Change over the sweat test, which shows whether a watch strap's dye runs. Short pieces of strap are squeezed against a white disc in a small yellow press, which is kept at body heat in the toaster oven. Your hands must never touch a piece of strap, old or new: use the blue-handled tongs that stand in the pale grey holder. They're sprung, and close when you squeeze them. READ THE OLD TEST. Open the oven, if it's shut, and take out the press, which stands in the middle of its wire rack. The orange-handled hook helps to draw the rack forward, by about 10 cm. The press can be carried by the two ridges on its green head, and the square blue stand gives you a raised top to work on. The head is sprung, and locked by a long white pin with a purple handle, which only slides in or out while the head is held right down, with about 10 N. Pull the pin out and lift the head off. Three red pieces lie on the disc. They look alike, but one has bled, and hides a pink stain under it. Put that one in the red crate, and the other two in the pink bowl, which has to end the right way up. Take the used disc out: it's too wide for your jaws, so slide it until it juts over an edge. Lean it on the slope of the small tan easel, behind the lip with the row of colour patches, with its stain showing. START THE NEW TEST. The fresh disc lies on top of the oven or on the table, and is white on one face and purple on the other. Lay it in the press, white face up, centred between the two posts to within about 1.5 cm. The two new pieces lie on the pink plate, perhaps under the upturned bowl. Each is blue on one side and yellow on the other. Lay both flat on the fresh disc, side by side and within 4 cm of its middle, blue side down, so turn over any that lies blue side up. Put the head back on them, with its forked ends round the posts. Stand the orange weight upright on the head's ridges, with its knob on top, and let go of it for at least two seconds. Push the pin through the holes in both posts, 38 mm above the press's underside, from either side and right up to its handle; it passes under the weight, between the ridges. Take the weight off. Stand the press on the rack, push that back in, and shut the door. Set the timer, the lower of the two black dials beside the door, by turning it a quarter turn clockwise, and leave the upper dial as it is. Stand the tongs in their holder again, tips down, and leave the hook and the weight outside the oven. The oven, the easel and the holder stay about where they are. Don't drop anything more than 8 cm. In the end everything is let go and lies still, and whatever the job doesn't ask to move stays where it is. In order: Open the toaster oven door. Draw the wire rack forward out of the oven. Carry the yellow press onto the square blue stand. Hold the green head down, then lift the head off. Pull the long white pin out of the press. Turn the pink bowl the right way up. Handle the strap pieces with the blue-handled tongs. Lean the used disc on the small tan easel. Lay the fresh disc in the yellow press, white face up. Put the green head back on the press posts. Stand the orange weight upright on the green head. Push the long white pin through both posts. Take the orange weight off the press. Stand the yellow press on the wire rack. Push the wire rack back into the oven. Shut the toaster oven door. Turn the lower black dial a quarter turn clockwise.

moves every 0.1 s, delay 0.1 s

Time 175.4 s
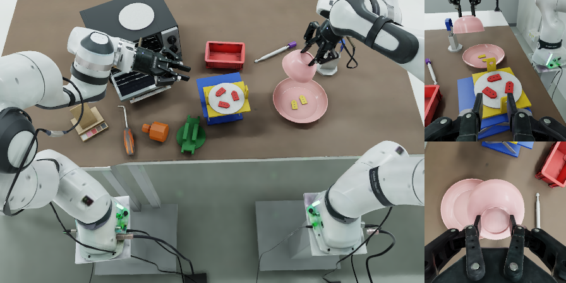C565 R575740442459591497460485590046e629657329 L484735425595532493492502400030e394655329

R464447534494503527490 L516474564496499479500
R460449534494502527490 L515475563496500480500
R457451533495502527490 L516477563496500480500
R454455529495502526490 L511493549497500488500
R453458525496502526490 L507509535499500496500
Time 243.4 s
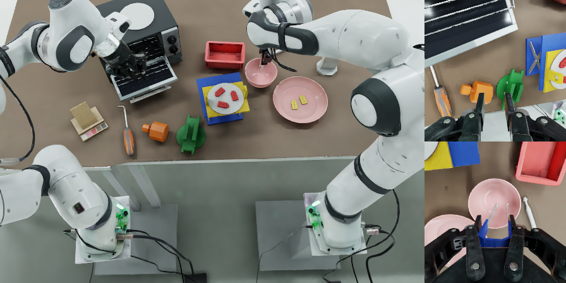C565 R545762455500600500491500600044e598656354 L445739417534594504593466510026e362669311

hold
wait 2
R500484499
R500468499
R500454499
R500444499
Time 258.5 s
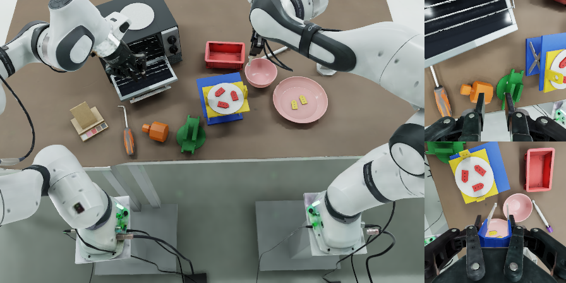C565 R530719429490599504512497599044e610654330 L445739417534594504593466510026e362669311

R467511457500508510500
R468517458500508511500
R470522461500508510500
R478517471500506509500
R484519479500505508500
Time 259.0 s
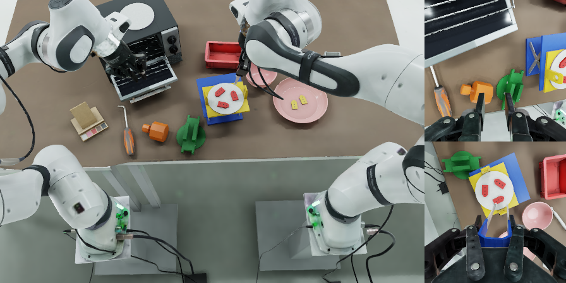C565 R521725413483598505522498598044e614655323 L445739417534594504593466510026e362669311

R487519486500504507500
R488520489500503507500
R487518490500503506500
R488515491500503506500
R489512493500502506500
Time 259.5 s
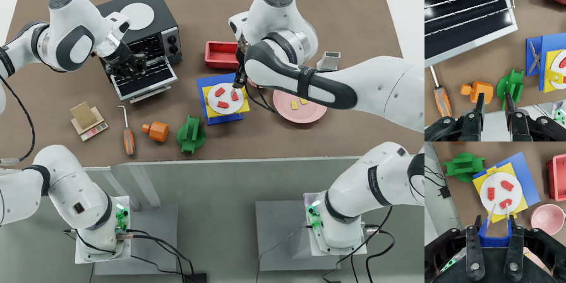C565 R519733411481598506524498597044e616655321 L445739417534594504593466510026e362669311

R490509494500502506500
R491508495500502505500
R491507495500501505500
R491507496500501505500
R490506496500501505500
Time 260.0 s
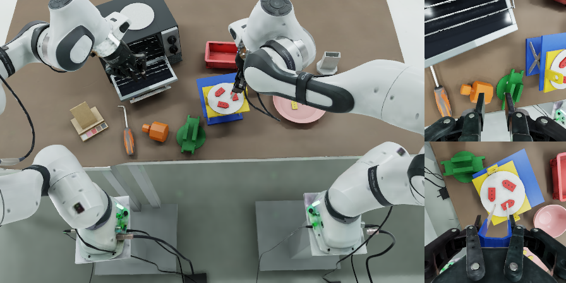C565 R519738410481598507525498597044e616655321 L445739417534594504593466510026e362669311

R490503496499501505500
R490500496499501505500
R489498497499501505500
R489498497500501505500
R489498497500501505500
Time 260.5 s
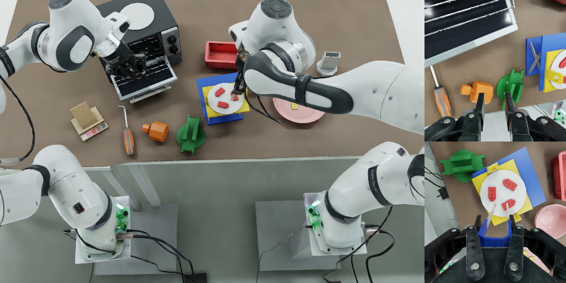C565 R519739410480598506525499597044e616655321 L445739417534594504593466510026e362669311

R492499498500501504500
R496499499
hold
hold
R502499500
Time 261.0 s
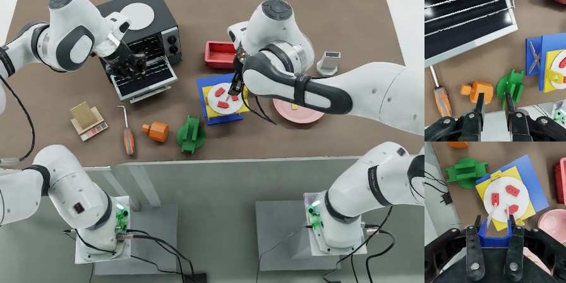C565 R516738409477597506526500597044e616655321 L445739417534594504593466510026e362669311

R502500500
R502500500
hold
hold
hold
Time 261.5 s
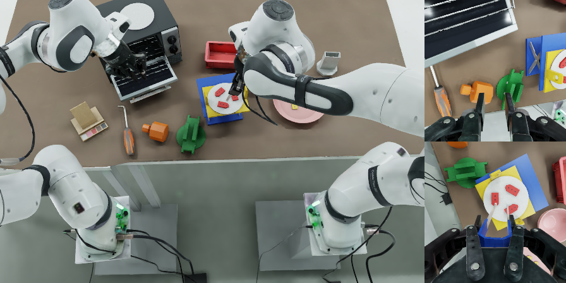C565 R517738409477597506526500596044e616656320 L445739417534594504593466510026e362669311

hold
hold
R500489501
R500477501
R491471502
R482469503
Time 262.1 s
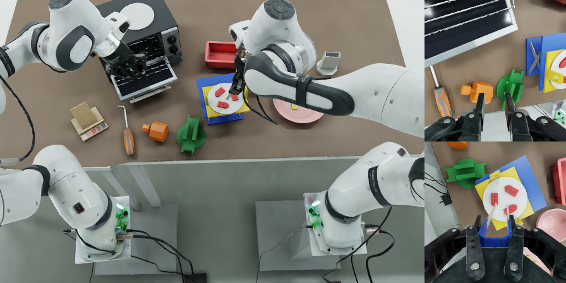C565 R517736409476597507526499597044e616656319 L445739417534594504593466510026e362669311

R483485503
R486501503498501498500
R490514504497502498500
R491515505496502498500
R492516506497503498500
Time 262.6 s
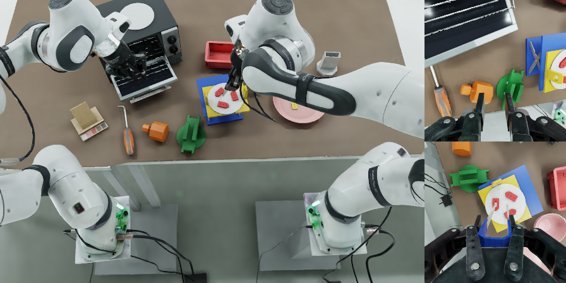C565 R514732409475597508524498597044e615656319 L445739417534594504593466510026e362669311

R493515505498503499500
R493515505498503499500
R494515504498503499500
R494514504498502499500
R494514504
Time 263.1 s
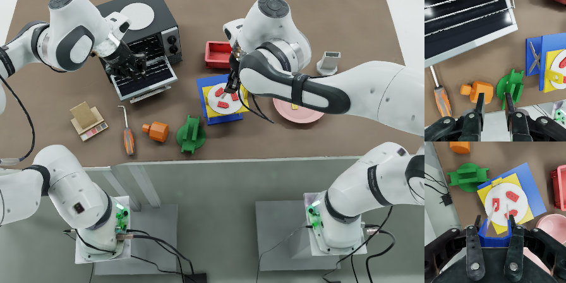C565 R513736409476597507524499597044e614655321 L445739417534594504593466510026e362669311

R494511504
R494509504
R493506503
R493505503
R493505503
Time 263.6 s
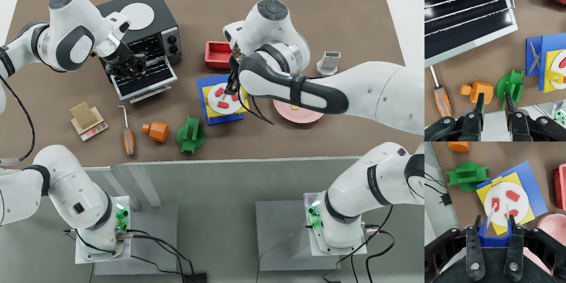C565 R513738409476597507524499597044e614655322 L445739417534594504593466510026e362669311

R494505504
R494504503
R494502503
R495500502
R496497501
R497497500
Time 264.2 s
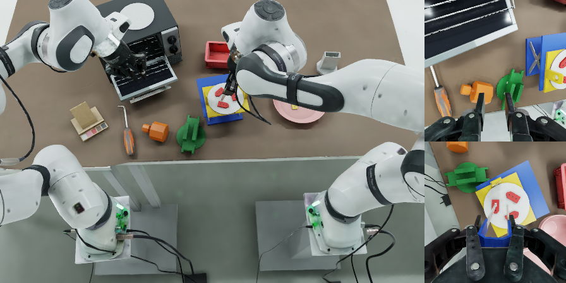C565 R512740410477597506526500597044e612655323 L445739417534594504593466510026e362669311

R499497499
R500498499
R501499498
R502500499
R503501499
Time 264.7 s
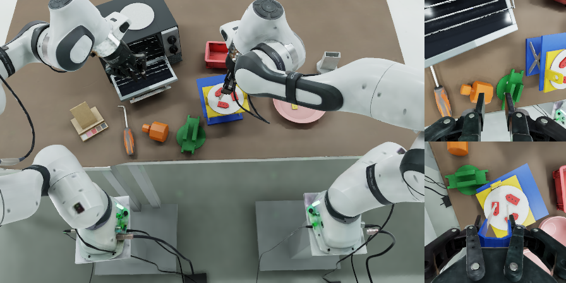C565 R511739410476597506526500597044e612655324 L445739417534594504593466510026e362669311

R503501499
R503501499
R503500500
R502500500
R502500500
R502500501
R502504501
R502508501
R502512501
R501516500501498500500
R501514501
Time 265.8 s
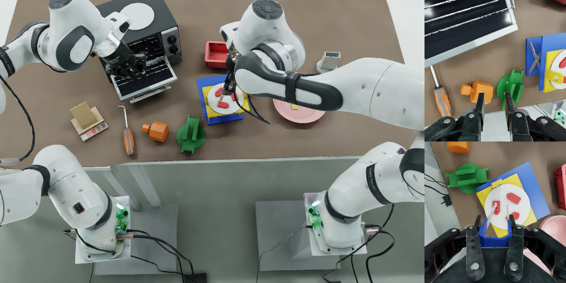C565 R512741410477597505526501597044e612655324 L445739417534594504593466510026e362669311

R500511502
R500507502
R500505503
R500505503502499501460
R500505503502499501460
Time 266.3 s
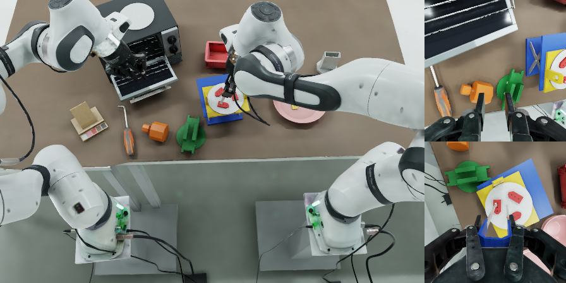C565 R512742409478597504526502597043e611655324 L445739417534594504593466510026e362669311

R500504502502498501460
R500503501501498501469
R501501501501499501469
R501500500500500500469
hold
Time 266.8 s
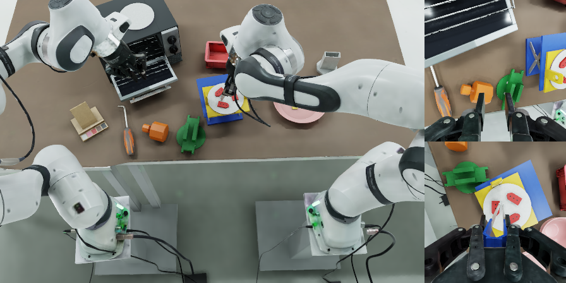C565 R512744410477597506525500597031e612655324 L445739417534594504593466510026e362669311

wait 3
R500485499
R500471499
R503456502500499499490
R506445505
R519444522500496496490
R531447537500493493490
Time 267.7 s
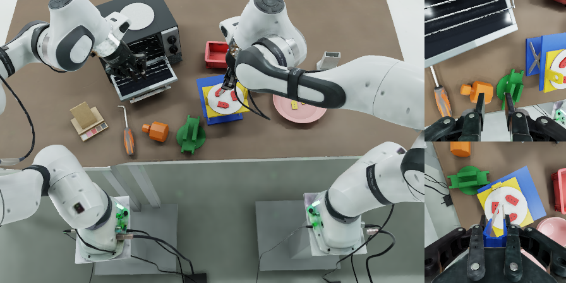C565 R512731411476597505523500597031e612655324 L445739417534594504593466510026e362669311

R536463546500492491490
R535478549500492491490
R530491549499492491490
R519499537498494493490
R518505537498495493490
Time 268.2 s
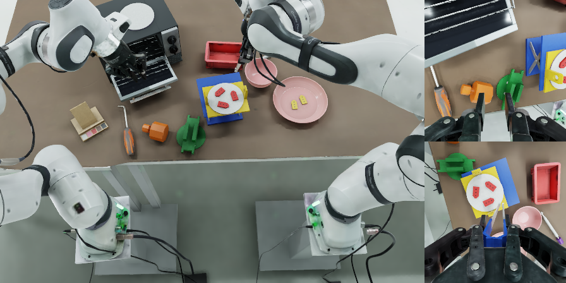C565 R523722425481598505514498599031e612654328 L445739417534594504593466510026e362669311

R520508537499494492490
R525510541499493492490
R521507533499495493490
R521513533498495493490
R521518532498494493490
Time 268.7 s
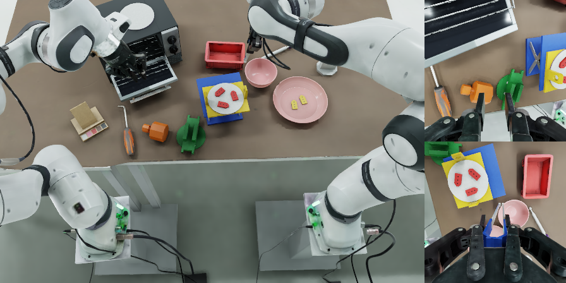C565 R531726438487599504507497600031e607654336 L445739417534594504593466510026e362669311

R523523534498493492490
R518519529498495493490
R516524528499495493490
R514529527499494493490
R514535527499493493490
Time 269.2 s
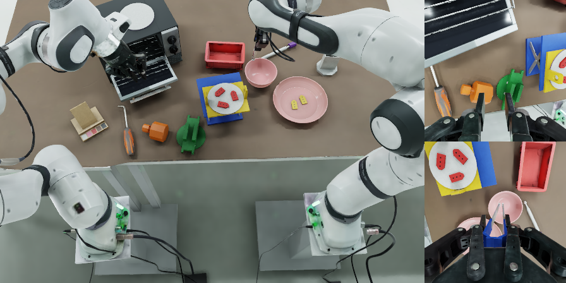C565 R537735446494600501499499600031e603654343 L445739417534594504593466510026e362669311

R511529524500495495490
R509533521500495495490
R508537517500496496490
R507534513500496496490
R507535509500497497490
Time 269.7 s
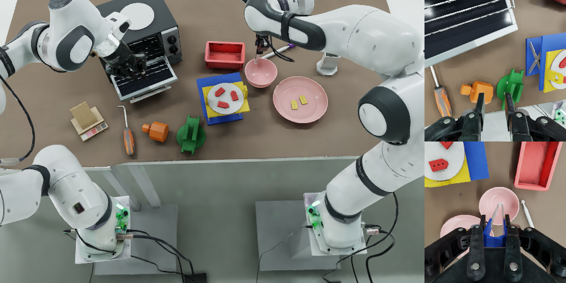C565 R539746452498600499493501600030e600655349 L445739417534594504593466510026e362669311

R506531507501498497490
R506528505
R506519504
R505516503
R505514504
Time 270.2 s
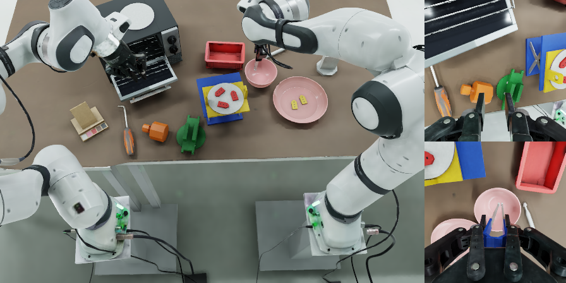C565 R540757453499600499492501600030e598656353 L445739417534594504593466510026e362669311

R504514504
R504514504
R504514504
R504514504
R504514504
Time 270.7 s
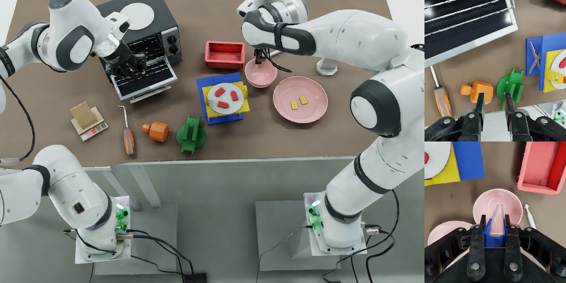C565 R540761453499600499492501600030e597657354 L445739417534594504593466510026e362669311

R504511504
R504508504
R504505504
R504504504501500499514
R503503504501500499514
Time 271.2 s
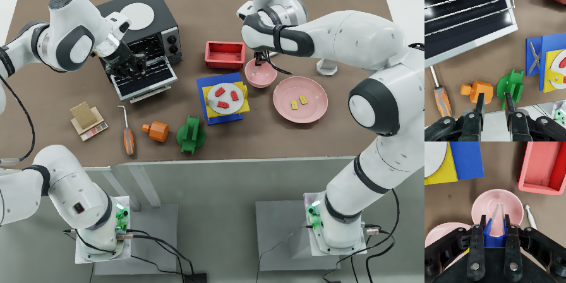C565 R540763453499600500492500600030e597657354 L445739417534594504593466510026e362669311

R502502502500500499514
R500501501500500500508
hold
hold
hold
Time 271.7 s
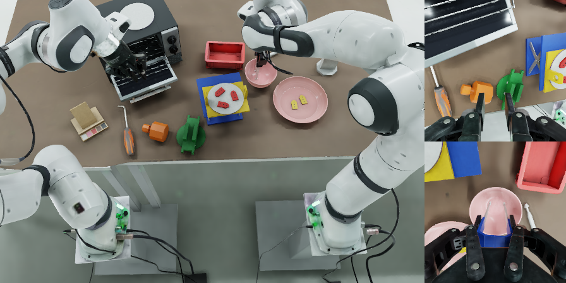C565 R541764454500600500491500600044e597657355 L445739417534594504593466510026e362669311

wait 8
R500484500
R500469500
R500454499
R501444496
R499436489499503501500
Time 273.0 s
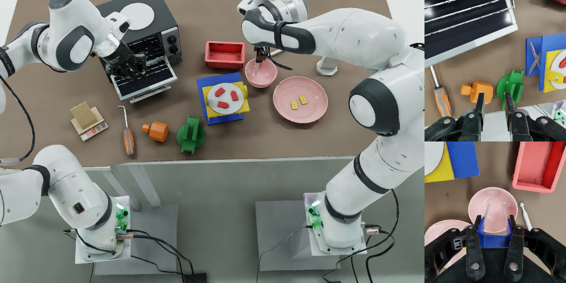C565 R540756455499600501492499600044e598656353 L445739417534594504593466510026e362669311

R496431484499505503500
R489431474500508505500
R482432465500511507500
R474440453499512508500
R469447444499513509500
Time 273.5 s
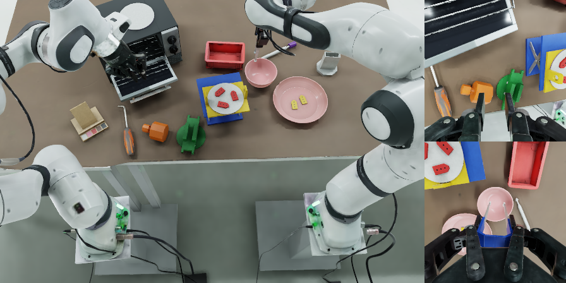C565 R537734451496600504497496600044e601655346 L445739417534594504593466510026e362669311

R468462443498512508500
R469474443498510508500
R473485445497509507500
R475495446497509507500
R476500446497510507500
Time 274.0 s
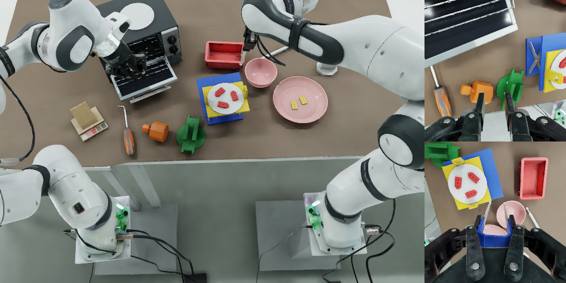C565 R525721435488599506509495599044e606654335 L445739417534594504593466510026e362669311

R475503447498510508500
R476511449499510508500
R477518451499510509500
R480522453499509509500
R488517464498507507500
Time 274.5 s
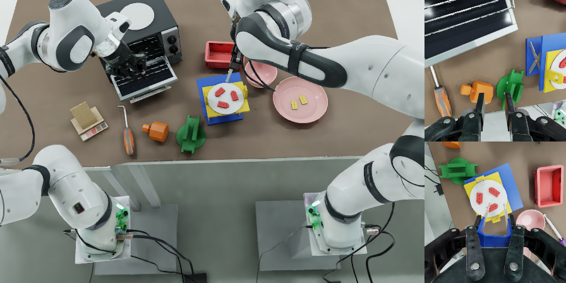C565 R516723420483598506518497598044e609654328 L445739417534594504593466510026e362669311

R493519472498506506500
R496520479498506505500
R496521482498505505500
R497519483498505504500
R498516484498504504500
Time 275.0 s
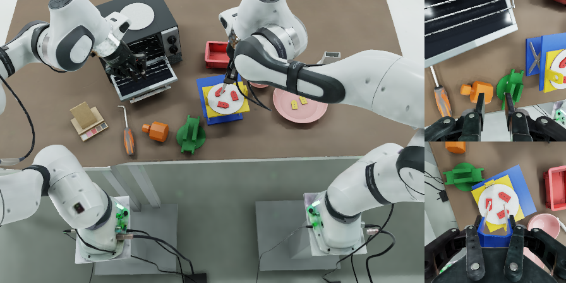C565 R513733414480598507523498597044e611655324 L445739417534594504593466510026e362669311

R498512486499503504500
R498509487499503504500
R499508487498503504500
R499508487498503503500
R499508488498503503500
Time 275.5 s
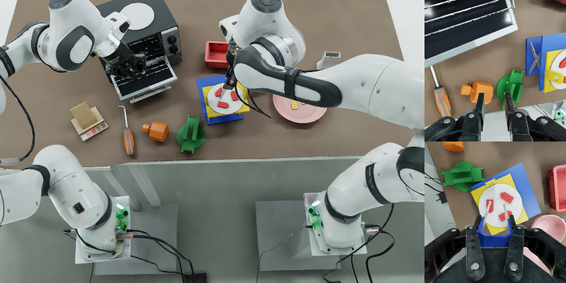C565 R513737413479598507524498597044e611655324 L445739417534594504593466510026e362669311

R498507488498502503500
R498504489498502503500
R497502489498502503500
R497500490498502504500
R497500490499502504500
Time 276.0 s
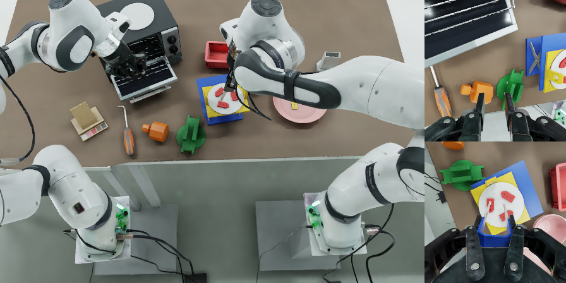C565 R513739413479598507524498597044e611655324 L445739417534594504593466510026e362669311

R497500490498502503500
R498499489498502503500
R499498491499502503500
R501498493
R502498496
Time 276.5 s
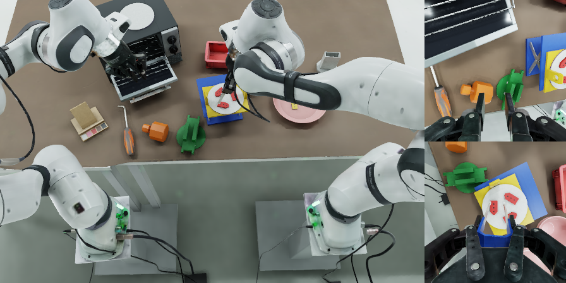C565 R512739411477597506525500597044e611655324 L445739417534594504593466510026e362669311

R503498498
hold
hold
hold
R498501501
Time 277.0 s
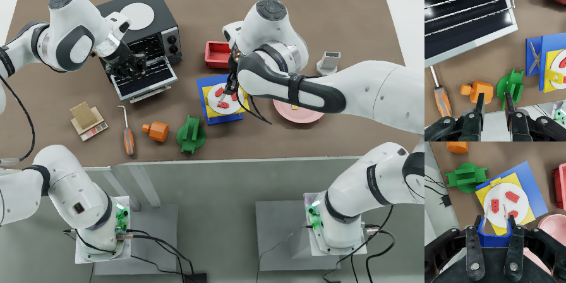C565 R513739410476597507526500597044e613655322 L445739417534594504593466510026e362669311

R498501501
R498501501
R498501501
R498501501
R498501501
R498501501
R502503500
R505504498
R505504498
R504503499
R503505499
R503508500
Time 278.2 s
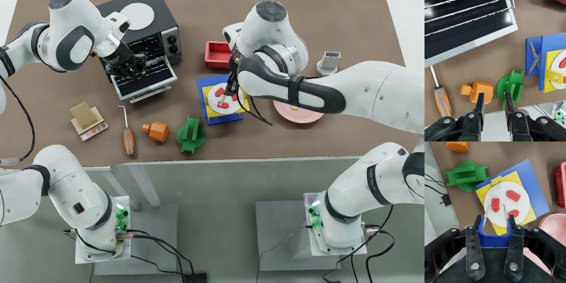C565 R513740409477597506526500597044e613655322 L445739417534594504593466510026e362669311

R503512500
R502514499
R501511499
R501507500
R500503500
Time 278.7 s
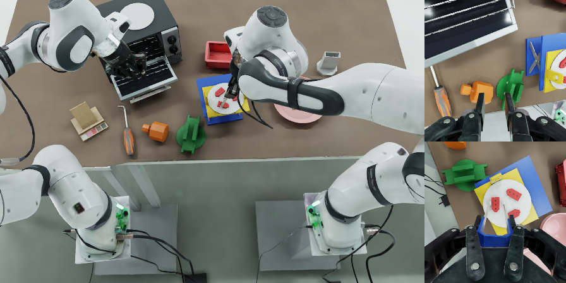C565 R514744409477597507527500596044e613655322 L445739417534594504593466510026e362669311

hold
R499501501500498500460
R499501501500498500460
R500501501500498500460
R500501500499498500471
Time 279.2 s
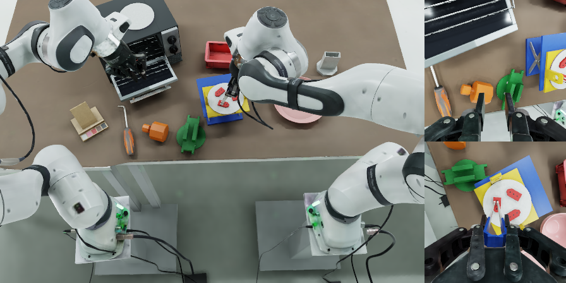C565 R514744409476597507527500596029e613655322 L445739417534594504593466510026e362669311

R500501500499499500471
R500501500499499499471
hold
hold
hold
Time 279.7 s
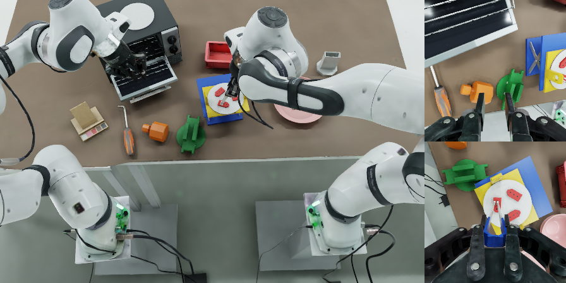C565 R514744409476597506525500597029e613655322 L445739417534594504593466510026e362669311

hold
R500487500
R500474500
R503458504
R506446509501499499490
R519444526502496496490
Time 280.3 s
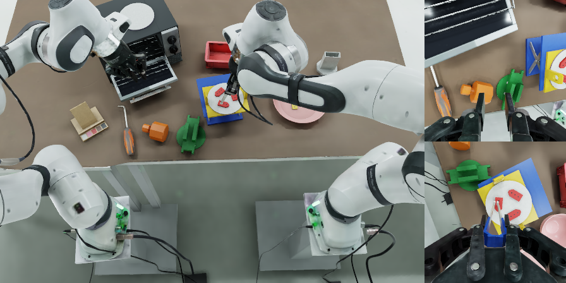C565 R513737409477597504524502597029e613655323 L445739417534594504593466510026e362669311

R531445540503493494490
R538460549503492492490
R538475552503493491490
R534487551502493491490
R524494539502495492490
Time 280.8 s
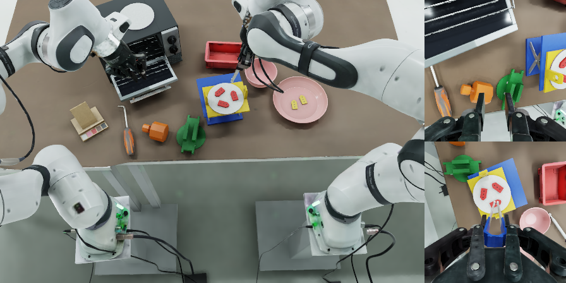C565 R523724423481598502515501599029e612654327 L445739417534594504593466510026e362669311

R524499537502495492490
R526502538502494492490
R531503541502494492490
R528501534502495493490
R527506534502495493490
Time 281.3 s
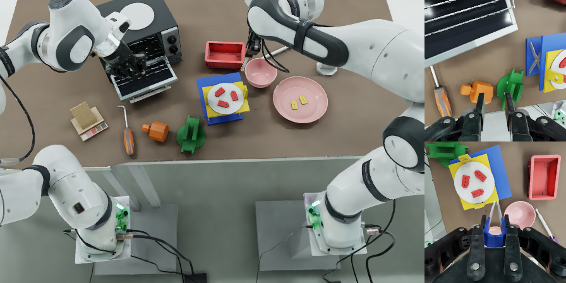C565 R530727436486599500507501600029e607654336 L445739417534594504593466510026e362669311

R527511533503495492490
R528516535503494491490
R523512529503495493490
R521517529503495493490
R519522528503494493490
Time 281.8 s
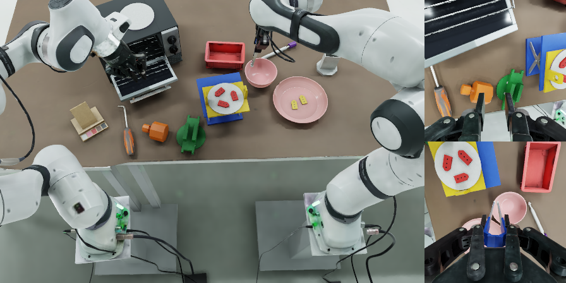C565 R537734444491600498500502600029e604654342 L445739417534594504593466510026e362669311

R520528529503494493490
R517522525504495494490
R515526522504496494490
R513528518504496495490
R511525514504496495490
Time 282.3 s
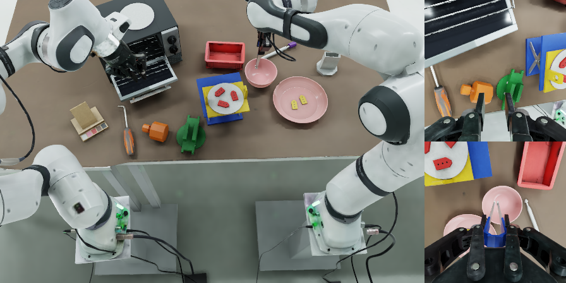C565 R540746451496600496494504600029e600655349 L445739417534594504593466510026e362669311

R511526510504497496490
R510524507504498497490
R510520505505499497490
R510512504505499497490
R510508504505500498490
